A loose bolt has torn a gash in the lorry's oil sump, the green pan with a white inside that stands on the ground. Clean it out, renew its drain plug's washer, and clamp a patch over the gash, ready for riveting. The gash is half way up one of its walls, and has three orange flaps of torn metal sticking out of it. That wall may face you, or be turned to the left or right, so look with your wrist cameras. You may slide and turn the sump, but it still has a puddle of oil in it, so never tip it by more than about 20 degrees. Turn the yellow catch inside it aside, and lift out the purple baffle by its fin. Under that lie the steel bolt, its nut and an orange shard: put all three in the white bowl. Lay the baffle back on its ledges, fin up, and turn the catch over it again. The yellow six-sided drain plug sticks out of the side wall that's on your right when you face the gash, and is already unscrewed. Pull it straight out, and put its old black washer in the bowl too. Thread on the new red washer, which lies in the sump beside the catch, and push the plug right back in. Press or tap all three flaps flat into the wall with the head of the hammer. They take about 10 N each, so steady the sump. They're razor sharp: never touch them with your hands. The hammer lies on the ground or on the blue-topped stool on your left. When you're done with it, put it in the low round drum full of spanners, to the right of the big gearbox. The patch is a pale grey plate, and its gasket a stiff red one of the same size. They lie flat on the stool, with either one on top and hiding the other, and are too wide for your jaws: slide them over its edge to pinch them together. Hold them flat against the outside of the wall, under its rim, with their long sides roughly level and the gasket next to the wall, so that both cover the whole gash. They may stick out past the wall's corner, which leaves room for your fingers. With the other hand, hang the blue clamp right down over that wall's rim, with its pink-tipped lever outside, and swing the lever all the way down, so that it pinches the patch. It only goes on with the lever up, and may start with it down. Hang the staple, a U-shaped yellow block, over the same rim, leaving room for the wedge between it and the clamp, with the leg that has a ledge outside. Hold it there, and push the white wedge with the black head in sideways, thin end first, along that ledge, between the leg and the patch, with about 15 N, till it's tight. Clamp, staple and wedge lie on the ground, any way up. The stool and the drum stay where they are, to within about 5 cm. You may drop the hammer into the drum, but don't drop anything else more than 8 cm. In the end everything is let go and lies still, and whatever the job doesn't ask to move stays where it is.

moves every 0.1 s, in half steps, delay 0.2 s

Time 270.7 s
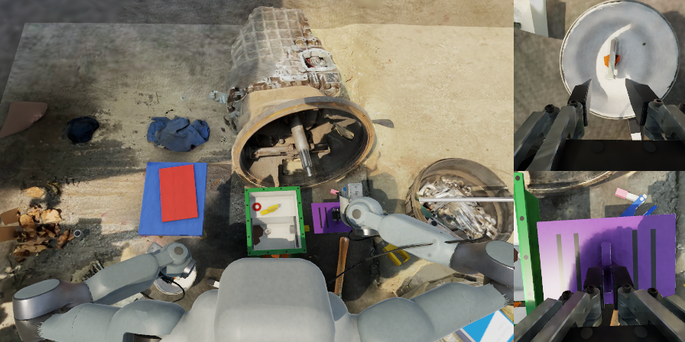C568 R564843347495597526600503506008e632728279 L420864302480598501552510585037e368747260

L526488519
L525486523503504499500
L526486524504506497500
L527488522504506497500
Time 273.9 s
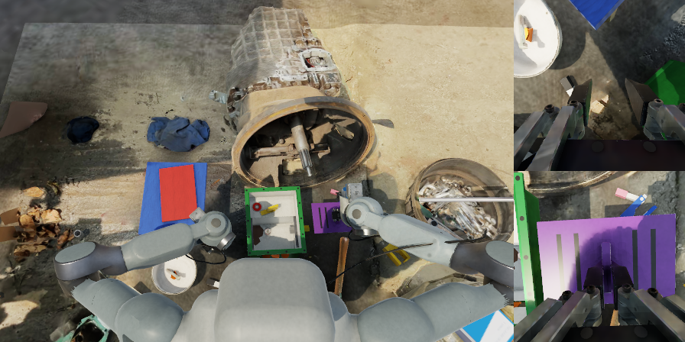C568 R564843347495597526600503506008e632728279 L459852322493600504570502571037e383757286

L528490516496506498500
L526492515
L525490517499504497500e514482536
L528488516497504496500e514476540
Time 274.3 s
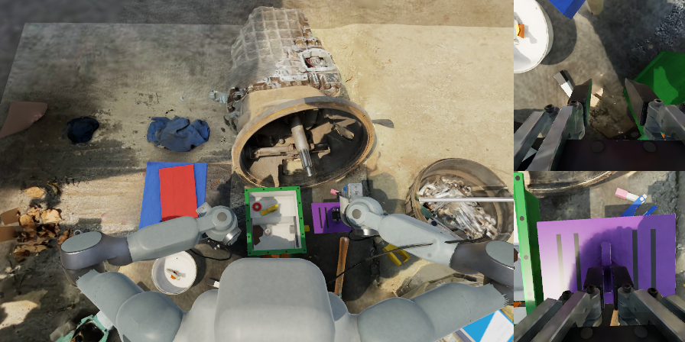C568 R564843347495597526600503506008e632728279 L465850325494600502573503568037e387754294

L520490518
L522492515501504498500
L523492511498506499500
L529492514498504499500e519486534
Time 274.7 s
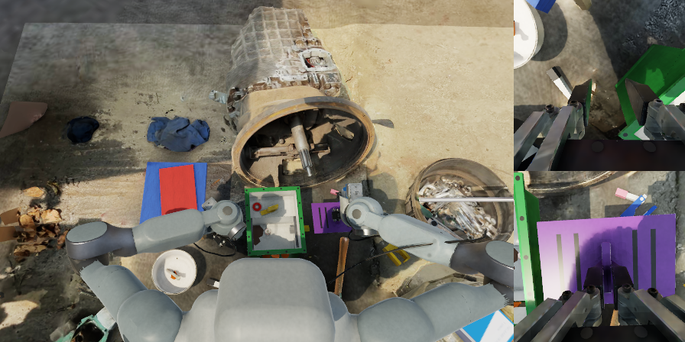C568 R564843347495597526600503506008e632728279 L470848326495600501575503566037e390752299

L530492517499504497500e521482535
L524490518501506498500
L525492517498504499500
L529492514498504499500
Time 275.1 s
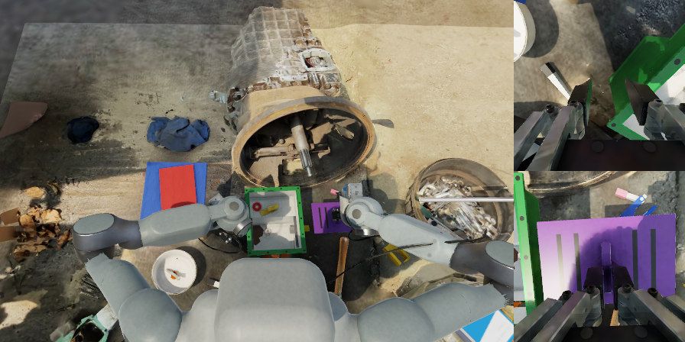C568 R564843347495597526600503506008e632728279 L474847328497600500577503564037e393752303

L524492516
L523492513501504498500
L526494515503506499500e518488522
L529494518503506499500e523488526
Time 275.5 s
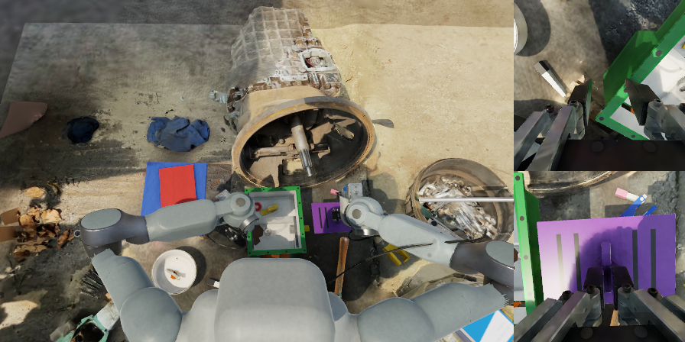C568 R564843347495597526600503506008e632728279 L480846330497600499579503561037e397752307

L527496517503506499500
L527498517504506500500
L528496516504506500500
L528496516503506499500
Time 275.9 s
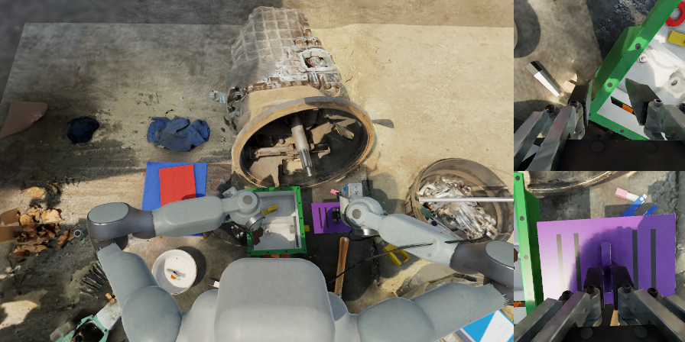C568 R564843347495597526600503506008e632728279 L486845332498600501582501558037e402751311

L521496517503506499500
L523500518507506499500
L524502518509506500500e522490519
L528504516509506500500e525488523
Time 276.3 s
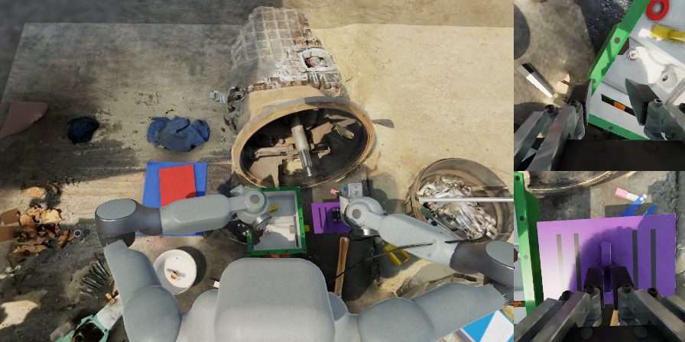C568 R564843347495597526600503506008e632728279 L491845335498600504584499554037e406751314

L525504521511508501500
L524504518511508501500
L524504518511506501500
L519502516506504501500
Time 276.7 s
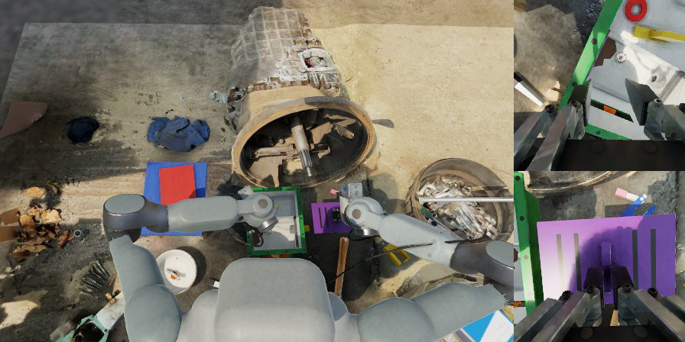C568 R564843347495597526600503506008e632728279 L495846337499599510587496550037e409750316

L516510512506504501500e519490516
L515518514508506502500e521490517
L514522511508506502500
L515520514508504502500
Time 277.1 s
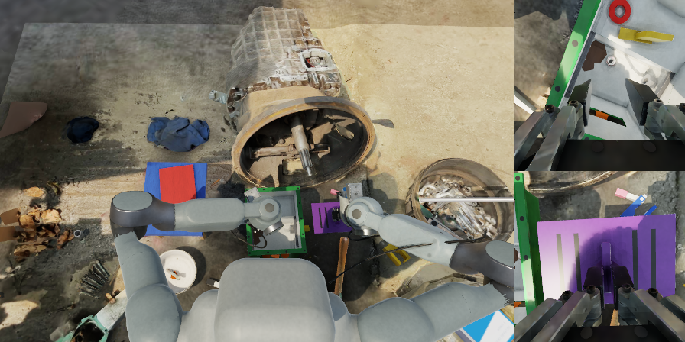C568 R564843347495597526600503506008e632728279 L499849340498599516589494546037e414751319

L514522511506504501500
L515524510506506501500
L514524511506504501500
L511516505
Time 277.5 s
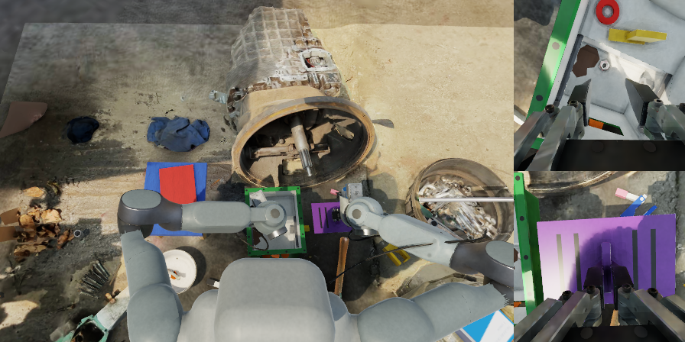C568 R564843347495597526600503506008e632728279 L502853342498598520590492543037e417752320

L503518504e510496507
L503524504503502499500e509498504
L501526507
L502528505
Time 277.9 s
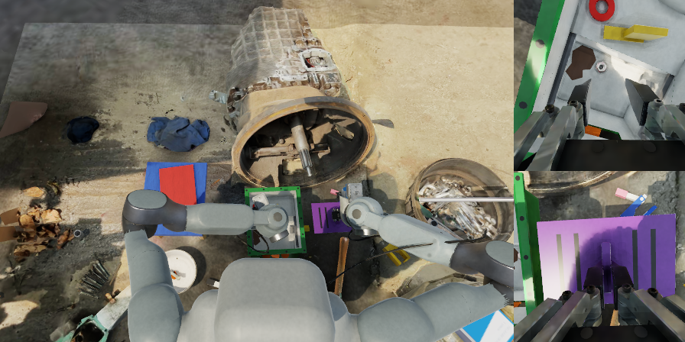C568 R564843347495597526600503506008e632728279 L503858342499597522590491542037e420753320

L501530503
L501530503
L501530503
L504524502502502501500
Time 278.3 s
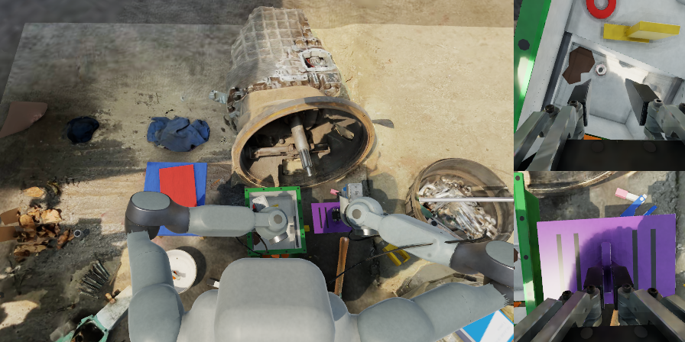C568 R564843347495597526600503506008e632728279 L503864343499597523590491542037e421755319

L501522503
L502520501
L499520502e503520488
L502518501e502522486
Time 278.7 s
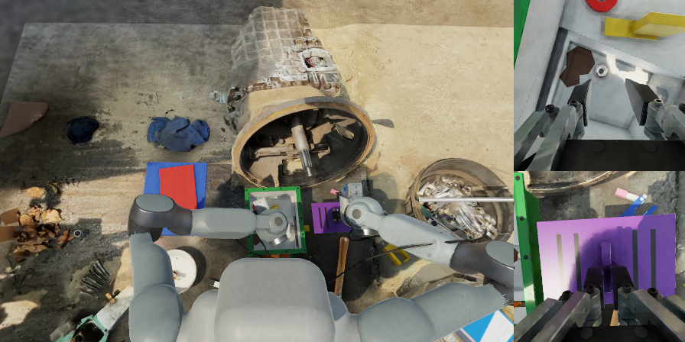C568 R564843347495597526600503506008e632728279 L503868343499597523591491541038e422757318

L502516501
L501514503
L503512504
L504512502
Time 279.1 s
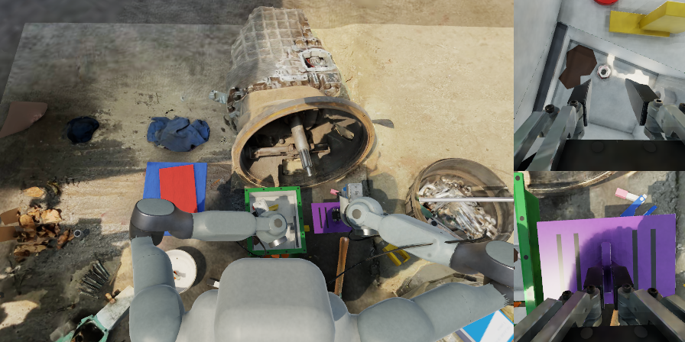C568 R564843347495597526600503506008e632728279 L503872343499597523591491541038e422760316

L501510503
L501510503
L501510503
L502510501
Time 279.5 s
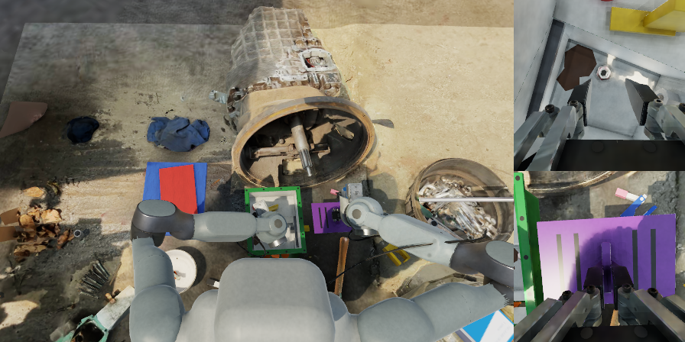C568 R564843347495597526600503506008e632728279 L503873343499597523591491541038e423761316

L504510502
L504510502e503514490
L502508501e501516489
L500510500
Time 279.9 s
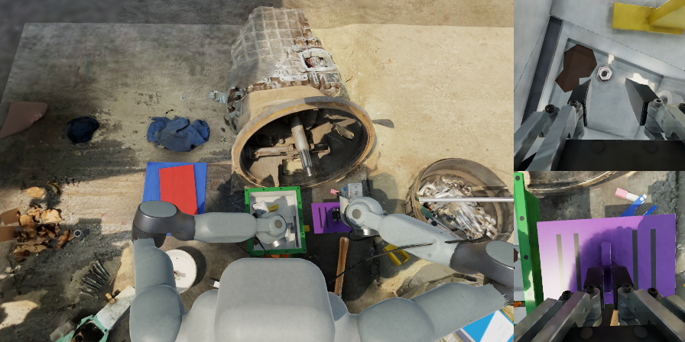C568 R564843347495597526600503506008e632728279 L503876343499597523591491540037e423763315

L498510504
L500508504
L503504504
L504502502
